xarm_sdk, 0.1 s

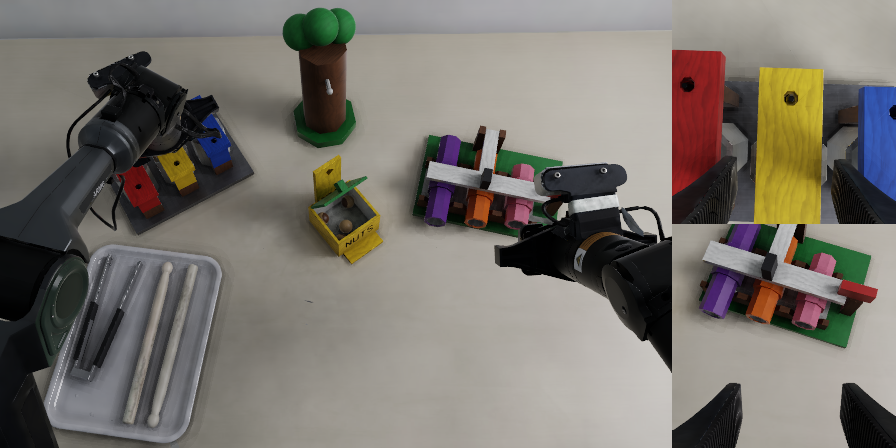R 281 -249 195, 54 3 -84, 8 -100 1, 52. L 469 247 107, 34 21 -92, 52 -85 0, 51. Camera -2 1 856, 41 0 -91, 0 -100 0
right.set_servo_cartesian([281.0, -248.6, 195.3, 179.2, -32.8, 5.0])
right.set_gripper_position(469)
left.set_servo_cartesian([469.2, 247.0, 107.2, -179.7, -23.7, 31.4])
left.set_gripper_position(456)

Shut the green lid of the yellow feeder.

right.set_servo_cartesian([299.8, -211.9, 192.4, 178.5, -31.3, 10.2])
right.set_gripper_position(460)
left.set_servo_cartesian([459.4, 240.2, 131.4, -180.2, -23.5, 31.6])
left.set_gripper_position(464)
